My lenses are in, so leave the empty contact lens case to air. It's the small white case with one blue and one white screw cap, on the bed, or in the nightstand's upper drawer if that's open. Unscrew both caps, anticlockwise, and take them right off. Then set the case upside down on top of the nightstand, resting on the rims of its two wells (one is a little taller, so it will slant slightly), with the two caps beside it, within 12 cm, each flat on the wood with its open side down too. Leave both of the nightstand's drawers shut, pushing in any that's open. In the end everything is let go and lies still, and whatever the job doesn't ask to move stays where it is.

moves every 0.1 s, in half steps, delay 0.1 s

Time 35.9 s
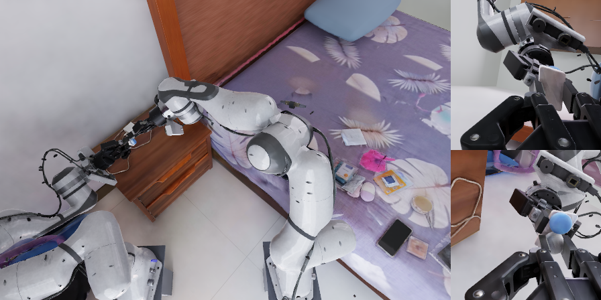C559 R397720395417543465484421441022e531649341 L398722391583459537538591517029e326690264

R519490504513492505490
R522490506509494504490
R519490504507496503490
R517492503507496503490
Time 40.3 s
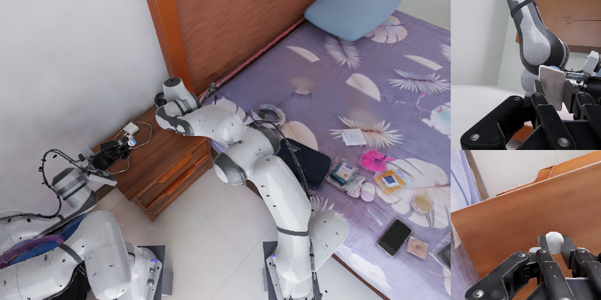C559 R441778436499600498411498454022e510675345 L398722391583458537538591517029e326690263

R474546501
R472542504
R472540504
R472538504
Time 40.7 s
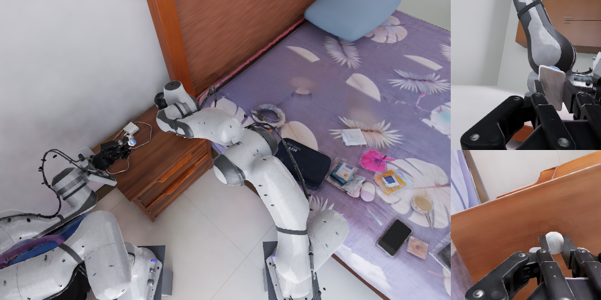C559 R441782436500600497411499454022e509678346 L398722391583458537538591517029e326690263

R472536504
R472534504506502501490
R471532506506502501490
R471526506506502501490
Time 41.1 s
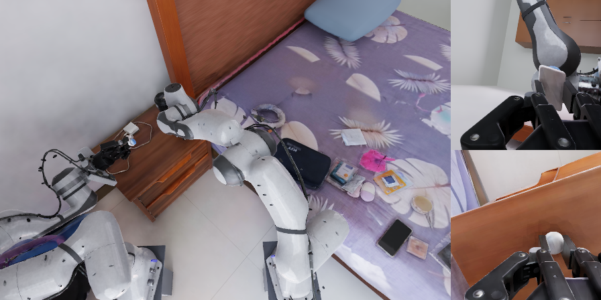C559 R441785435501600497411499455022e509680347 L398722391583458537538591517029e326690263

R471522506506502501490
R471518506506502501490
R471516506506502501490
R471514506506502501490
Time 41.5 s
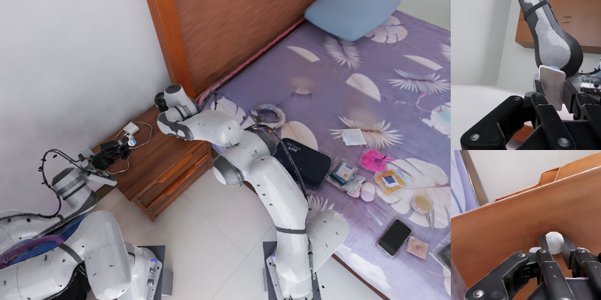C559 R441786436501600497411499455022e509681347 L398722391583458537538591517029e326690263

R471514506506502501490
R470516504506502501490
R472516504506502501490
R472516504506502501490
R472516504506502501490
R472516504506502501490
R472516504506502501490
R474514503506502501490
R482512504
R491506504
